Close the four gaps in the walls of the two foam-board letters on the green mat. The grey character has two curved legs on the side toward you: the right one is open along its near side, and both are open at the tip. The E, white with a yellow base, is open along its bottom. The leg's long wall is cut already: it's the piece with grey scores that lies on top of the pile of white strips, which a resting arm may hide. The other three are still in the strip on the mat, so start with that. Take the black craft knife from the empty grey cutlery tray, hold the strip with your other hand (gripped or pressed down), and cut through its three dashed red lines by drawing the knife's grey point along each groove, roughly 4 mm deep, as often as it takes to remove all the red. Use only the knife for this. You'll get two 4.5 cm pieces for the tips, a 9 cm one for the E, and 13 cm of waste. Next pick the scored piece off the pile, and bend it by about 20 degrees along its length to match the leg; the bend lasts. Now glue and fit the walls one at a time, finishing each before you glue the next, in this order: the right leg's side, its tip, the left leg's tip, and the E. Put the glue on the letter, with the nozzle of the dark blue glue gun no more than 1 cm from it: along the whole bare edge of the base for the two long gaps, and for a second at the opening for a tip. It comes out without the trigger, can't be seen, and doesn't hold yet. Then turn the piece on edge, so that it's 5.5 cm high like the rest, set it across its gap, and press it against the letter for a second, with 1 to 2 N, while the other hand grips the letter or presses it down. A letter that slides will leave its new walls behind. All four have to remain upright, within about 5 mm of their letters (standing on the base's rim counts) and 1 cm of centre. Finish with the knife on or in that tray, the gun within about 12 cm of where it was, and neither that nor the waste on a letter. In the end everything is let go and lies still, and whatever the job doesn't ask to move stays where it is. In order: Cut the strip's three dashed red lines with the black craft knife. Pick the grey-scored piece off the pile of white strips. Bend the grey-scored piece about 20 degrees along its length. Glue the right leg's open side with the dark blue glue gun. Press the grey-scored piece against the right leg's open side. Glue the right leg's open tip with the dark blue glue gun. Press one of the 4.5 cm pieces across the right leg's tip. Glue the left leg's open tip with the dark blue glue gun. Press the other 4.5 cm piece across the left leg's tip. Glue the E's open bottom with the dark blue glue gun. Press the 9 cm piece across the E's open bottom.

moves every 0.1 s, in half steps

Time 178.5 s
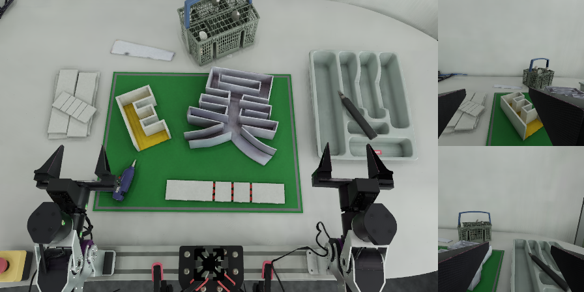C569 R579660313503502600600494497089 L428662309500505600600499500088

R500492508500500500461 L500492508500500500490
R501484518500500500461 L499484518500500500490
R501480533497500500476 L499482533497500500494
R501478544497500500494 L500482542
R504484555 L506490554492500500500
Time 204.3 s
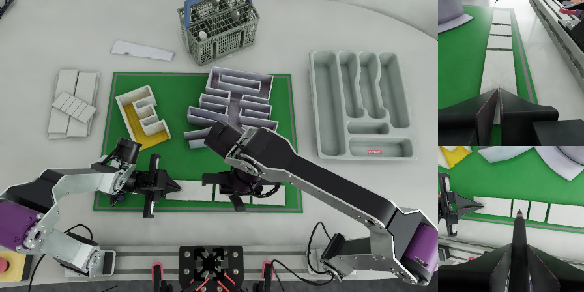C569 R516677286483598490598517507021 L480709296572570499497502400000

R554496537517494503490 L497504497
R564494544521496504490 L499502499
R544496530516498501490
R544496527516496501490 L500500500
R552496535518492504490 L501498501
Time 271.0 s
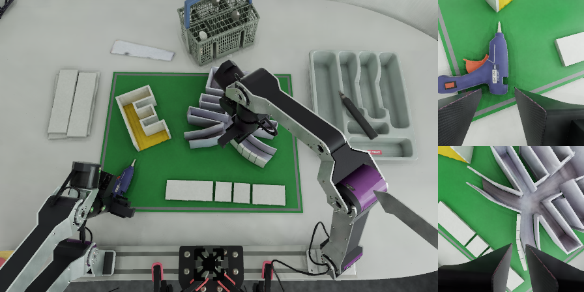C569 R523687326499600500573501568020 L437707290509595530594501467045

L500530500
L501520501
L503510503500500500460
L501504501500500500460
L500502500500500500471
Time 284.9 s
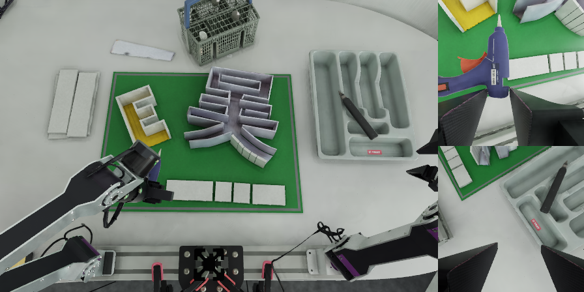C569 R625677307471594518555501584063 L461686291512598519597493479029

L438516503510508504490
L424520497510506504490
L451512499507500501490
L452514500510500501490
L442522501511510503490
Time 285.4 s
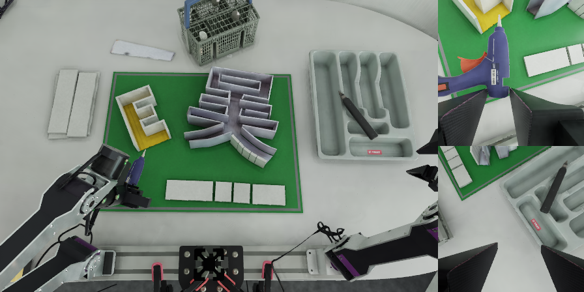C569 R625677307471594518555501584063 L448690291510596525595498470029

L435524497510506504490
L445538499508500503490
L455552500507500501490
L472568497
L486576494
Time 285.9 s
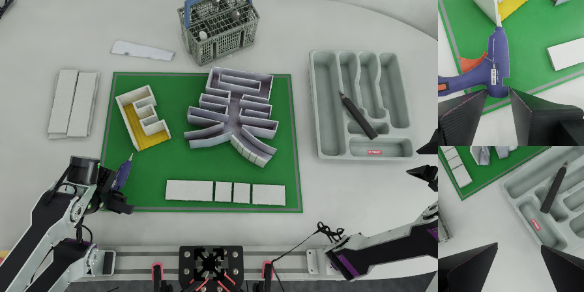C569 R625677307471594518555501584063 L438700291509595531594502467029

L496562493
L496546490
L499530496
L500522497
L499514496499500499516
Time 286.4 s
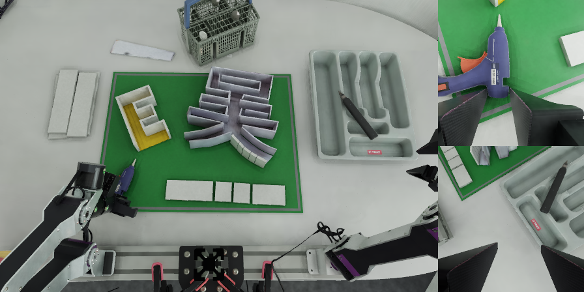C569 R625677307471594518555501584063 L437710290509595530594502467029

L499508499499500499516
L497504500500498500513
hold
hold
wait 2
L499492496
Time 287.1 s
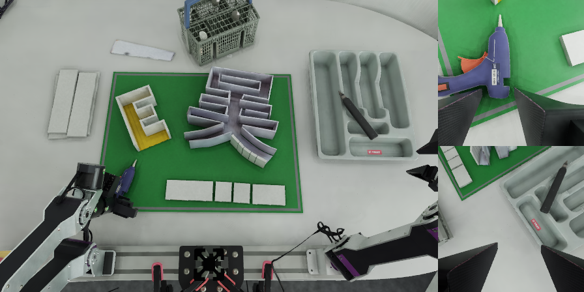C569 R625677307471594518555501584063 L437710290510595530595501467043

L497484492
L497460494
L499438501
L501424510
L501422510
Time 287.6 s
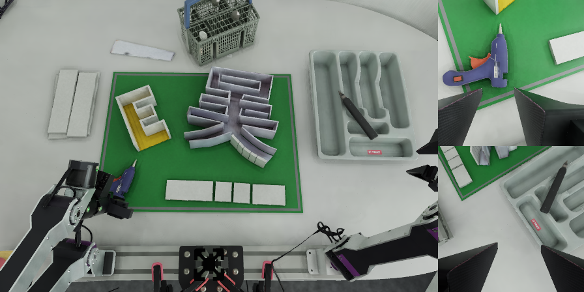C569 R625677307471594518555501584063 L437700288509596528595500468043

L500450508
L501476507
L500494500
hold
hold
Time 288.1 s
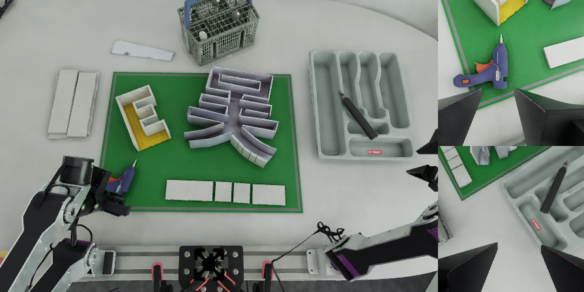C569 R625677307471594518555501584063 L437695289509595530595501468043

hold
hold
hold
L525500503497516503528
L551498506496530507528
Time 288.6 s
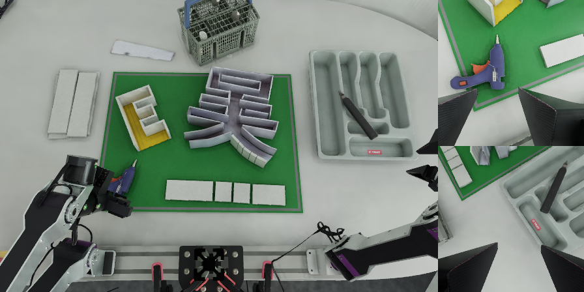C569 R625677307471594518555501584063 L440695289510595528593501462063

L565500506493538510515
L568500506493540510500
L566500504492540508500
L566500507493538507500
L566500507494538508500
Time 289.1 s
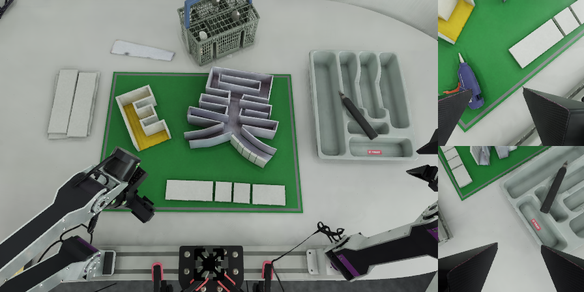C569 R625677307471594518555501584063 L456694290512597520576504435071

L565502506493538510500
L566502507493538510500
L566502507493538510500
L566502507493538510500
L566502507493538510500
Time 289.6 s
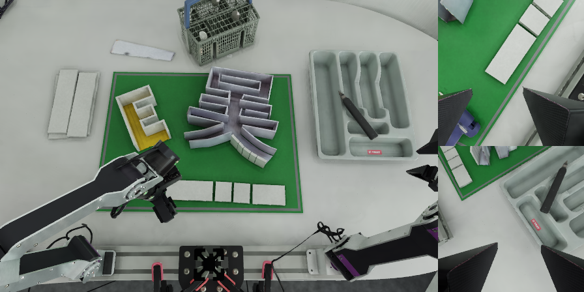C569 R625677307471594518555501584063 L472693292510599512550505414071

L565502506493536510500
L566502504493536510500
L566502504493536510500
L568502506493536510500
L565504506493536510500
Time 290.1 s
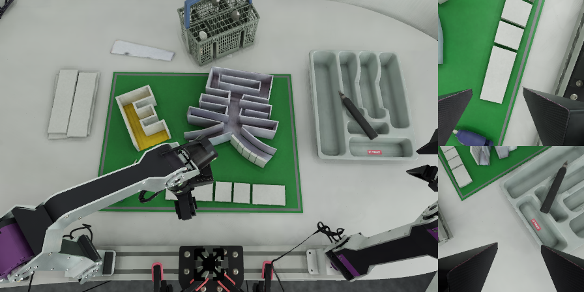C569 R625677307471594518555501584063 L486692293506600506523504403071

L564506504494536508500
L566510504494534508500
L566514504493530507500
L544514501494518506500
L535518501497506503500
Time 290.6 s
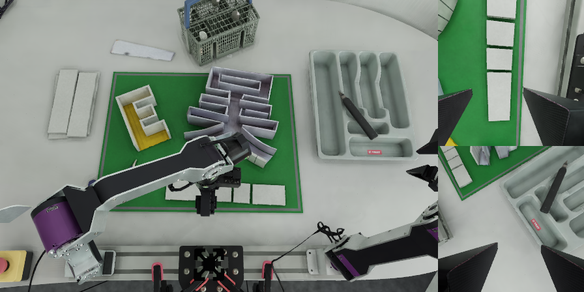C569 R625677307471594518555501584063 L500694295501600501497501400071

L533518501
L534520500
L528518500
L524516501
L521512501
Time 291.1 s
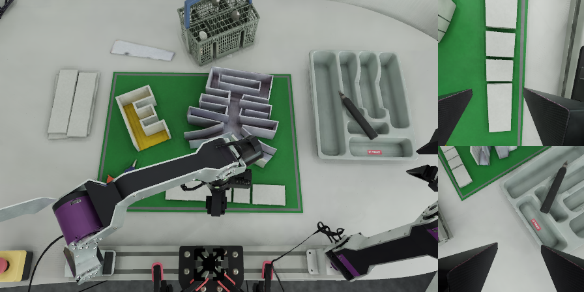C569 R625677307471594518555501584063 L506697295500600501497501400071

L520512500
L517510500
L517510500
L517510500
L513508499
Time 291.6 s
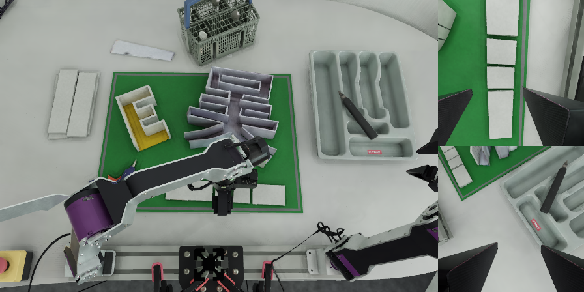C569 R625677307471594518555501584063 L510698296500600501496501400071

L507506499
L504504499
L503502500
L503502500
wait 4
L500526497500502500500
L500550497500504500500
L493562493
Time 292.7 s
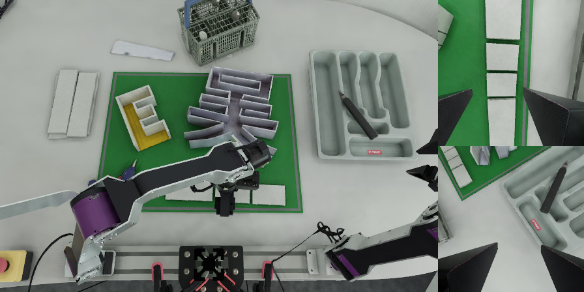C569 R625677307471594518555501584063 L511704296502600501496502400071

L492562494
L493540496
L494522497
L496512499
L497510500
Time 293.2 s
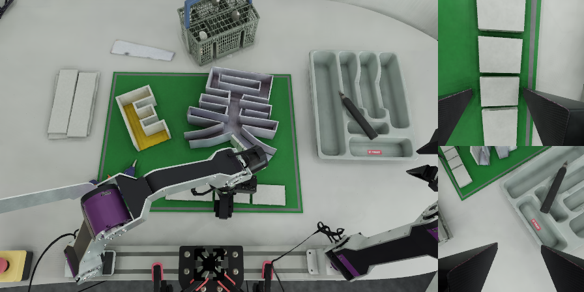C569 R625677307471594518555501584063 L511711296501600501495501400071

L496508499499502501460
L496504499499500501460
L497502500499500501460
L497502500500500500460
L497502500500500500460
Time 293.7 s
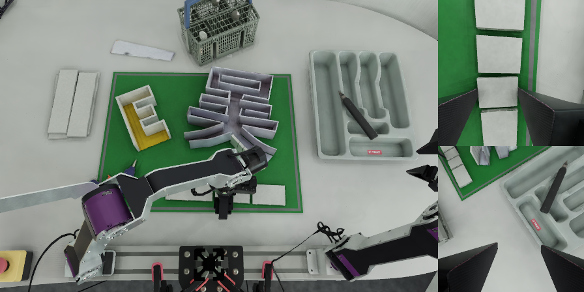C569 R625677307471594518555501584063 L511712295501600501495501400054

L497502500500500500460
L497484500
L499464499
L500444500
L507430504
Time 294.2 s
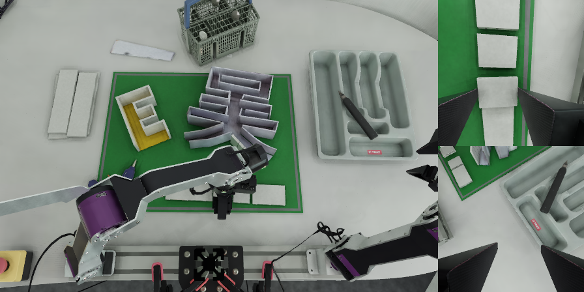C569 R625677307471594518555501584063 L509708295499600500495499400054

L507422504
L506418506
L504446504
L506474503
L501492501
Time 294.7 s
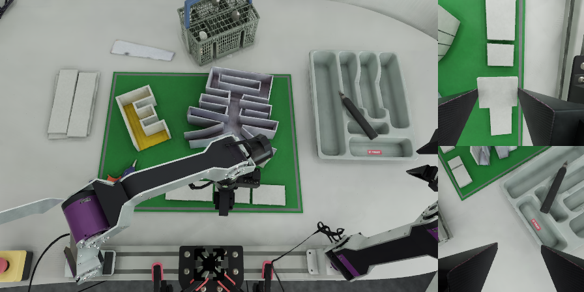C569 R625677307471594518555501584063 L511694295501600501495501400054

hold
hold
L501488504492488494490
L506480508484476487490
L507476518484470484490
L506474520484470484490
